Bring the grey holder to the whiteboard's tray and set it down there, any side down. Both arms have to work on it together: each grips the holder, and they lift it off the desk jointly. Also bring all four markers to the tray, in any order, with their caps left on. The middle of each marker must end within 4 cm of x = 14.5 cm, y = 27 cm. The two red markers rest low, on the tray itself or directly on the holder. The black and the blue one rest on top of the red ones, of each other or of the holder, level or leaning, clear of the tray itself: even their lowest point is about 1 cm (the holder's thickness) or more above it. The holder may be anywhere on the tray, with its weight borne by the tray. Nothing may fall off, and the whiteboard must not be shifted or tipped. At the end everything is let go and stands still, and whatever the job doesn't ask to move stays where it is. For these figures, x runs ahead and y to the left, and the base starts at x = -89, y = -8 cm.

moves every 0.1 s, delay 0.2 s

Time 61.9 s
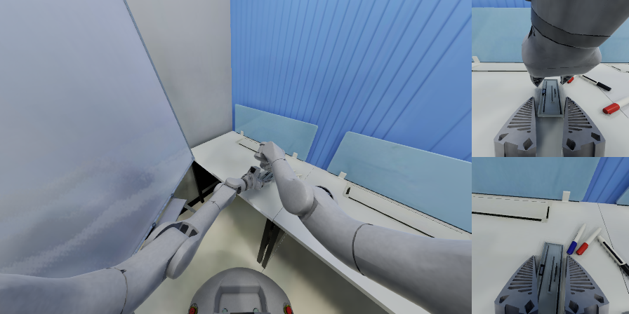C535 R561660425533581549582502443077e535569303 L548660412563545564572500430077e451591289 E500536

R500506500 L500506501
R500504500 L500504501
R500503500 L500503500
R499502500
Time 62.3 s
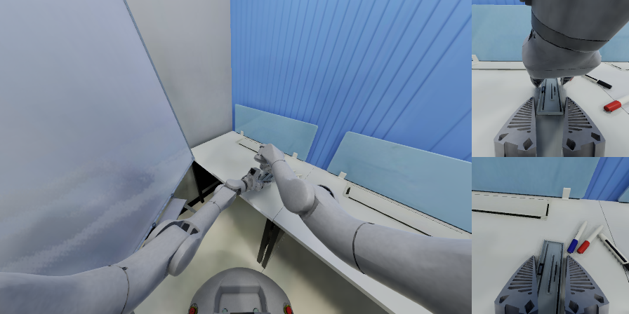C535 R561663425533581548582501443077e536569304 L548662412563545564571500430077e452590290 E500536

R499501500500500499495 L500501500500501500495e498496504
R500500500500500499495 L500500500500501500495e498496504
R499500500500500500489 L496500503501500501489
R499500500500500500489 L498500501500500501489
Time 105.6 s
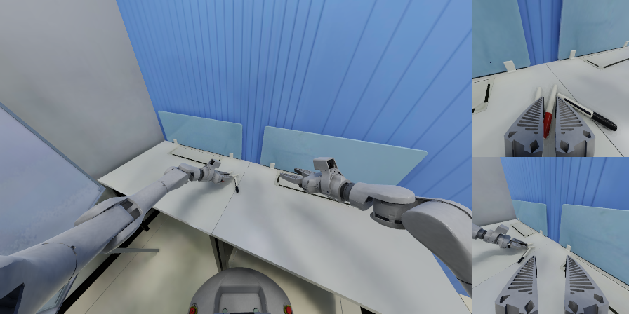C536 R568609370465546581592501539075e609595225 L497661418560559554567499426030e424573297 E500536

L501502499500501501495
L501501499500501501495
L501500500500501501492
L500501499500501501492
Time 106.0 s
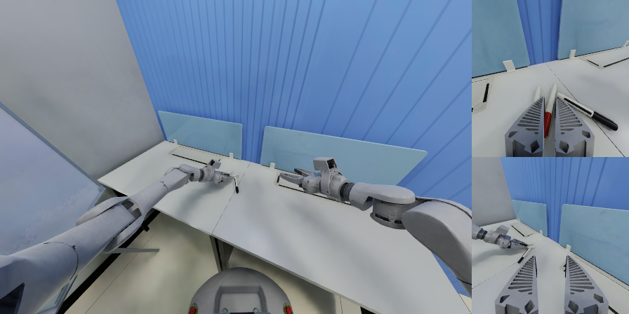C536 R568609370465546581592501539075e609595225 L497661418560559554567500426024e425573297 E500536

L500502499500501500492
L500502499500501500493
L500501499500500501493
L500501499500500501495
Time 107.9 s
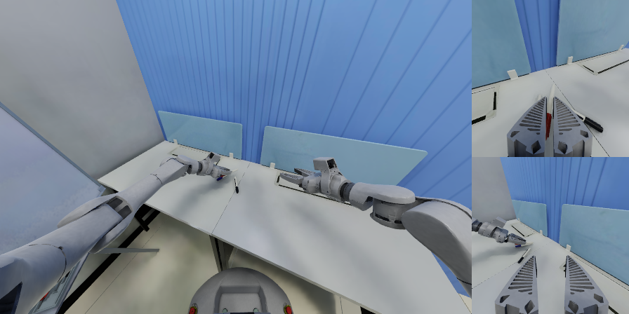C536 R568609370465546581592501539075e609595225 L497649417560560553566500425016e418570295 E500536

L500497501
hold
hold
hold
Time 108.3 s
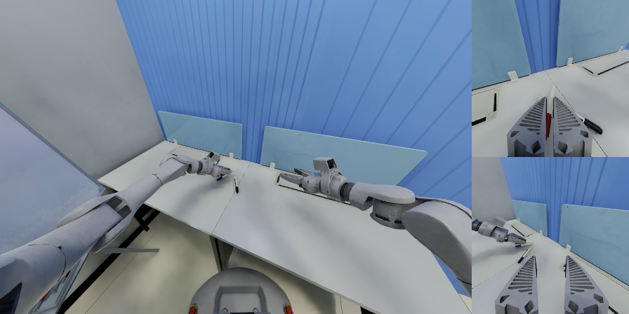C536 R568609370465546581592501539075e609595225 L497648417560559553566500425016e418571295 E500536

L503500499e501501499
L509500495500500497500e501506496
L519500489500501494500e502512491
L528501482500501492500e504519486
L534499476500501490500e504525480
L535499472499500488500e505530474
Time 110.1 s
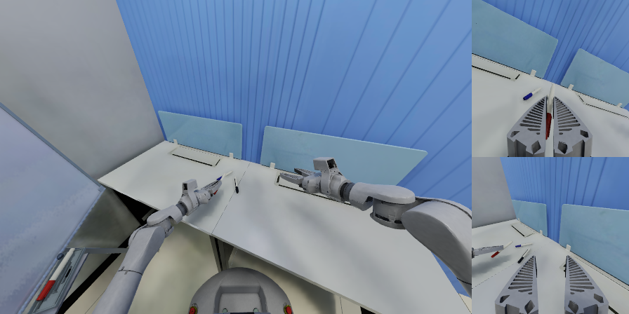C536 R568609370465546581592501539075e609595225 L472643381545525586585460466016e429601224 E500536

L392520415492479510500e516467417
L394515408491481513500e517458423
L401506404490483515500e517452431
L410497404490485516500e518447439
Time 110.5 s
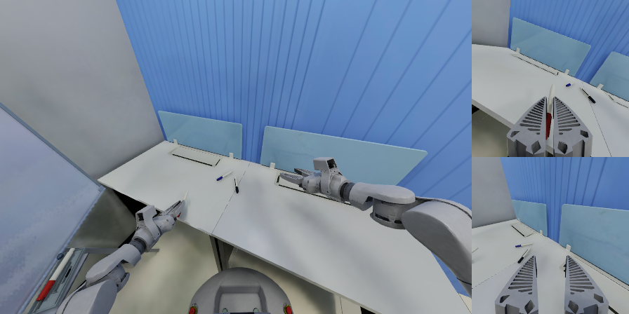C536 R568609370465546581592501539075e609595225 L425649349513538592596471498016e436589192 E500536

L419488408489488517500e518445448
L430481415489491517500e517445457
L443477424489493517500e516447465
L453475435490495515500e514450472
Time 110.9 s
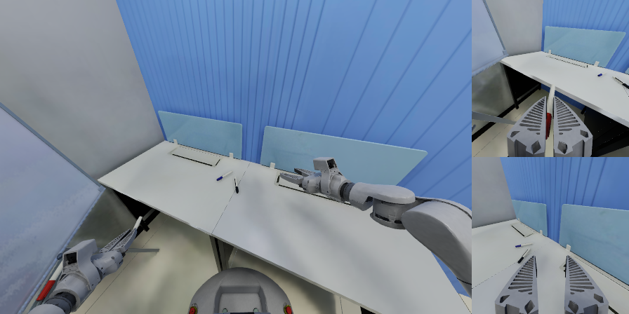C536 R568609370465546581592501539075e609595225 L390644312486550586598495519016e442570171 E500536

L463474447491497513500e512457479
L473478459492498511500e510465485
L483483472494499508500e508474490
L490490483496499505500e505484495
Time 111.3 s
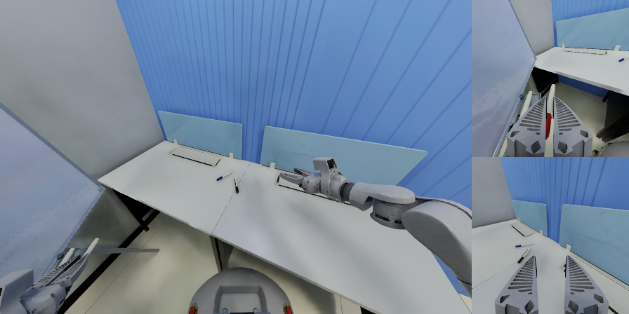C536 R568609370465546581592501539075e609595225 L374634290471556578596516524016e447553162 E500536

L496496493e502493498
L499499497
hold
hold
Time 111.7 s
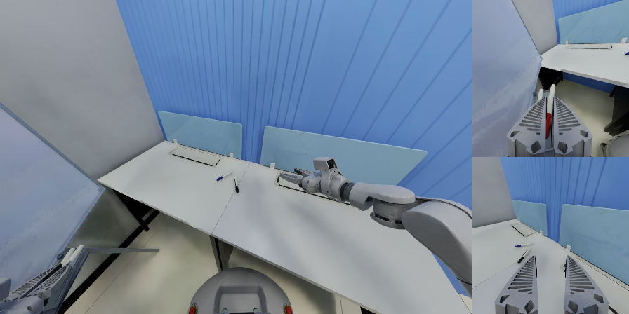C536 R568609370465546581592501539075e609595225 L372631286468557576595520525016e449549160 E500536

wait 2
L493503502501496501500
L488506506502492501500
L489508508502492500500
L491507507502493500500e493508503
L495506505502495500500e490502501
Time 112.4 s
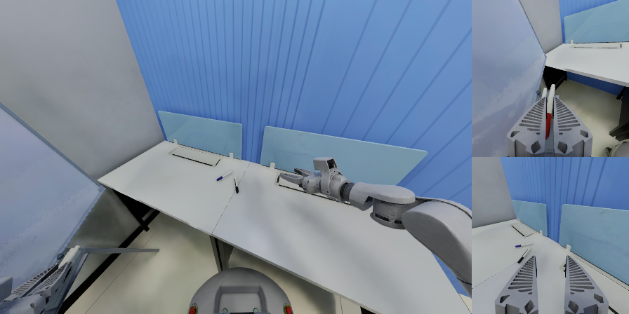C536 R568609370465546581592501539075e609595225 L368632287462556574592521532016e449551161 E500536

L498507503
L499507501
L500507501
L500506502
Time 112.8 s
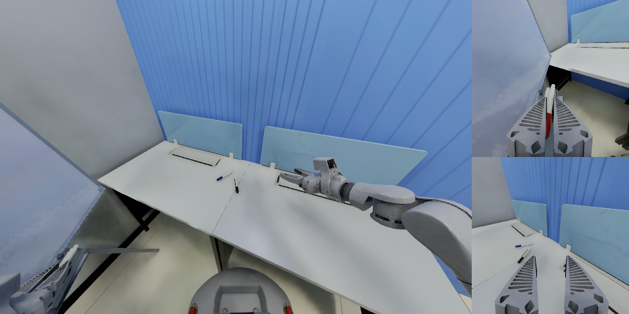C536 R568609370465546581592501539075e609595225 L365635288457555572590521537016e447553161 E500536

L499505502e490496500
L500505501e489495500
L500504500
L500503500
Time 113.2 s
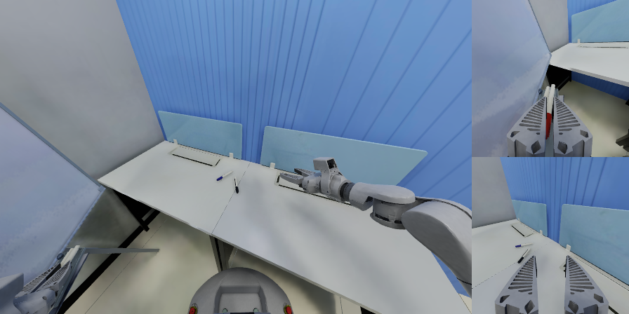C536 R568609370465546581592501539075e609595225 L365637288457554572590522537016e445554162 E500536

L500502500500499499514
L500501500500499499514
L501502500500500499509
L502501502
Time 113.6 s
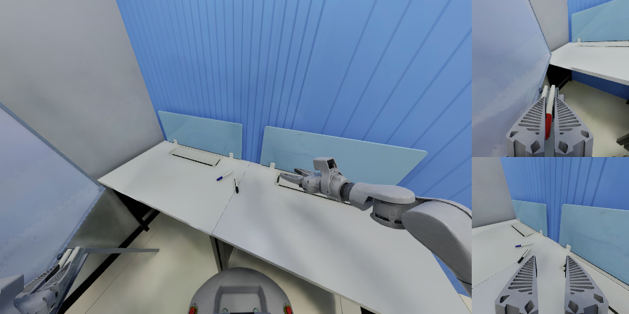C536 R568609370465546581592501539075e609595225 L364638288457555571590522538028e444553162 E500536

L502500501
hold
hold
hold
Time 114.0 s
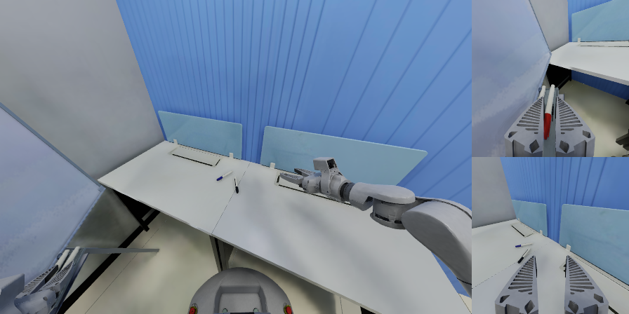C536 R568609370465546581592501539075e609595225 L364638288457555572590521538029e444552161 E500536

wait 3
L502490496
L504479492
L507475483500500501508
L510478476500500501508
L507481480500500500518e507462492
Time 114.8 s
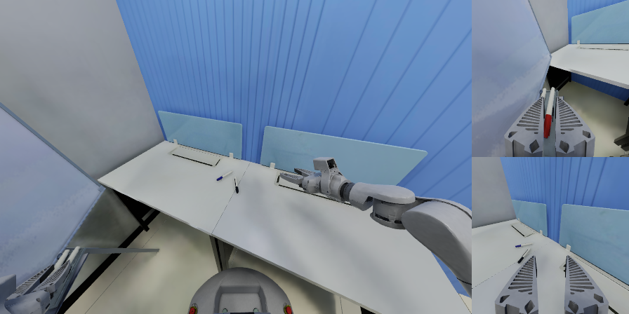C536 R568609370465546581592501539075e609595225 L367632285457555572590521538032e446547160 E500536

L504485486499500500515e497465494
L502492493499500501508
L501497498
hold
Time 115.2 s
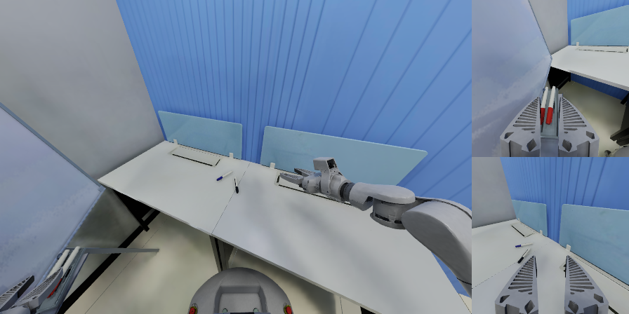C536 R568609370465546581592501539075e609595225 L369626279457555572590521538049e449537157 E500536

hold
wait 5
L508499513500501500500
L516499526
L520500532500502499500
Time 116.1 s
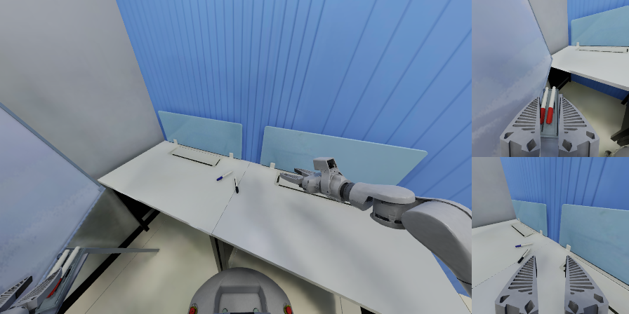C536 R568609370465546581592501539075e609595225 L370625281457554572590521538050e449537157 E500536

L513500522e482504503
L513500522500502499500e481505504
L518501527500502498500
L522501533501502498500
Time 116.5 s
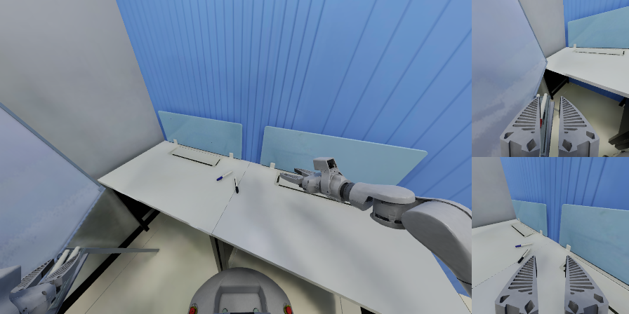C536 R568609370465546581592501539075e609595225 L375625291458555573591521536050e444541159 E500536

L515500523
L514499523500502499500
L517501527500502499500
L522500534501502498500
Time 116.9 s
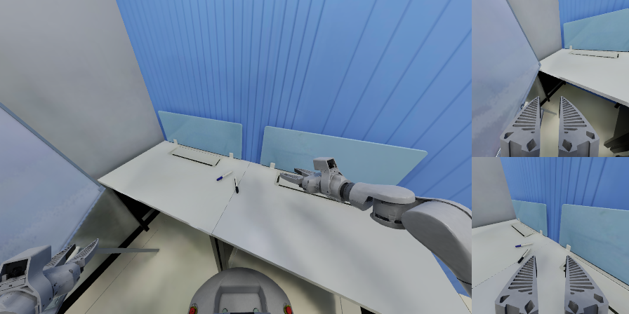C536 R568609370465546581592501539075e609595225 L381625301460555574592520535050e438547161 E500536

L514499523
L515498524501502499500
L518501528500502498500
L521499533501502498500
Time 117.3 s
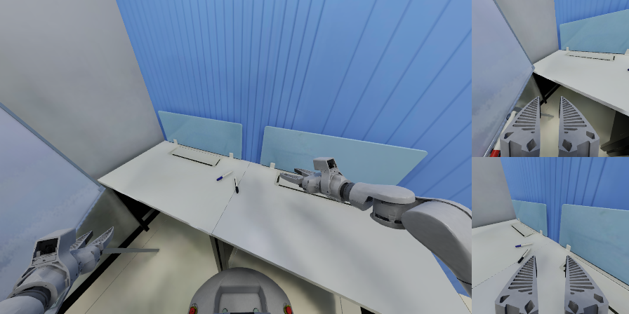C536 R568609370465546581592501539075e609595225 L387625310462555575592518533050e433555165 E500536

L515498523
L515499523501502499500e486518517
L519501528e483524524
L522500532500503498500
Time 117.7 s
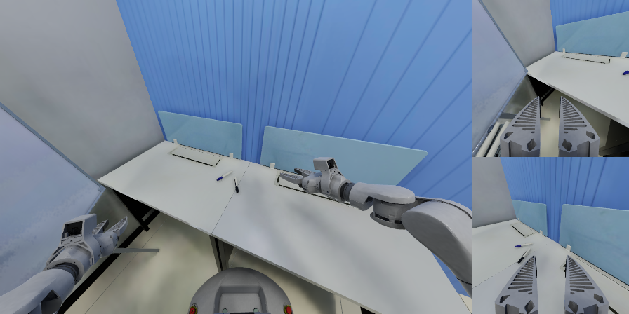C536 R568609370465546581592501539075e609595225 L394625322465554576593516532050e428566173 E500536

L514499522
L514500521
L520504525500501499500
L523502531501502499500
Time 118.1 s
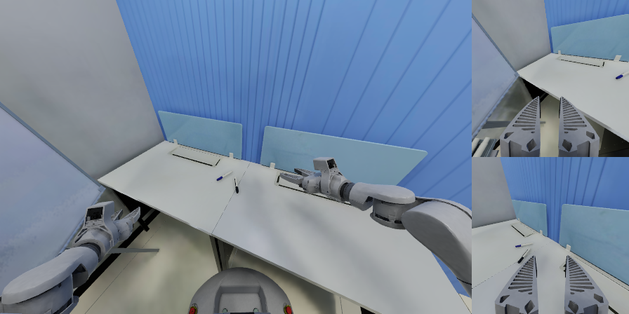C536 R568609370465546581592501539075e609595225 L401625331467555577594515530050e423575182 E500536

L514501521
L515501519500502499500
L522505523
L525504527500502498500
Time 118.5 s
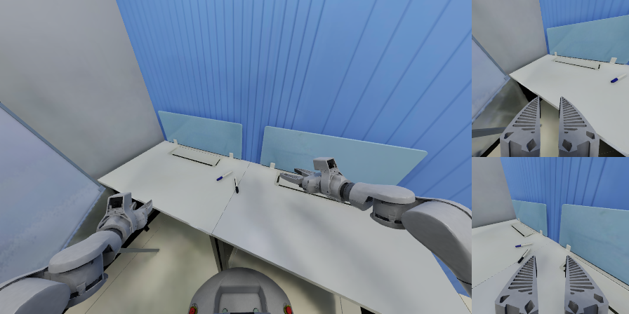C536 R568609370465546581592501539075e609595225 L408625341469554578595514528050e422584193 E500536

L515501519
L516502518
L524506521500502499500
L526504525e498513530
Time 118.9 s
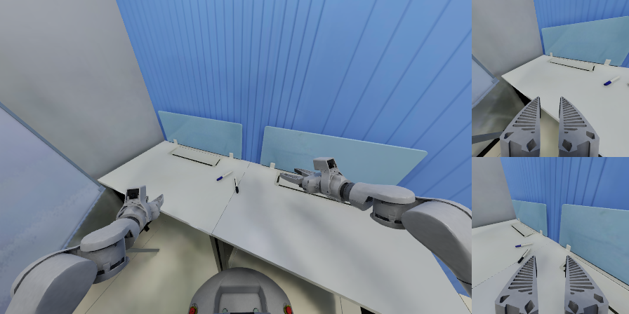C536 R568609370465546581592501539075e609595225 L417627349472555579596512526050e422591203 E500536

L513502516e496507521
L517502516500502499500
L525506519
L529507522500502499500
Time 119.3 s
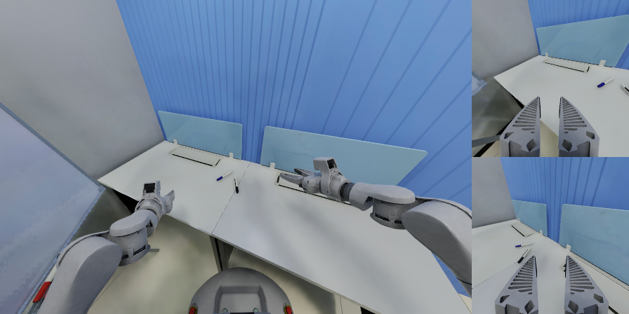C536 R568609370465546581592501539075e609595225 L426628357474555580596511524050e422596212 E500536

L516503515
L516503514501501499500
L524507516
L528507519501501499500
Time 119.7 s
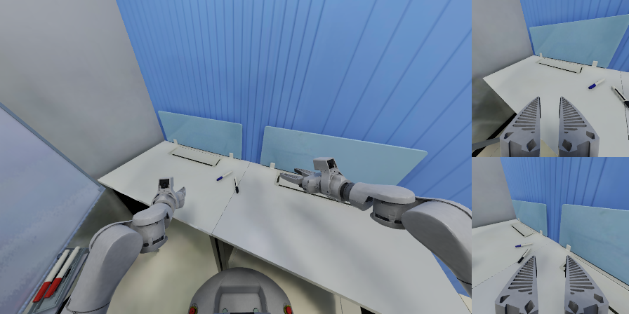C536 R568609370465546581592501539075e609595225 L436630364477555580597509521050e425599221 E500536

L517503514
L517504512e515508513
L525507514500501500500e520510515
L531508516500502498500
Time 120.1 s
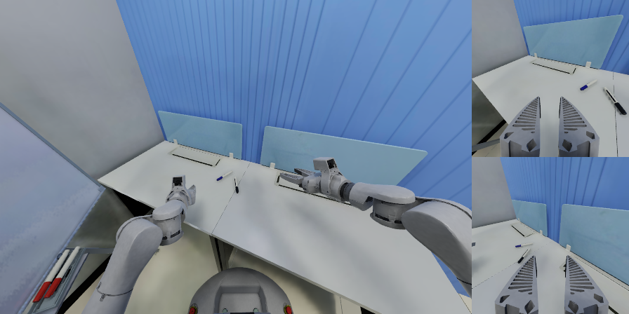C536 R568609370465546581592501539075e609595225 L446633369478554581597508521050e429602227 E500536

L519505511
L519505510
L527508512500501500500
L532509514500502499500
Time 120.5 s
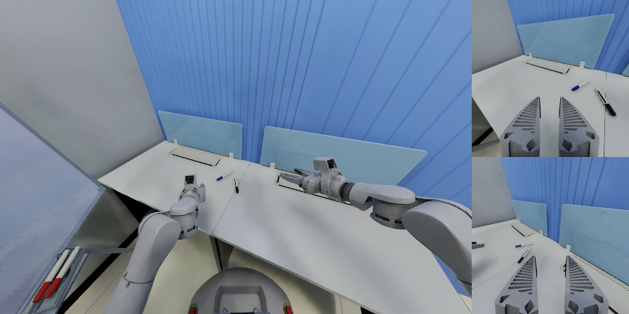C536 R568609370465546581592501539075e609595225 L456635374481555582598507519050e435605233 E500536

L518505510e519505506
L519505509501500500500e521505504
L530511509500501499500
L534512511500502498500
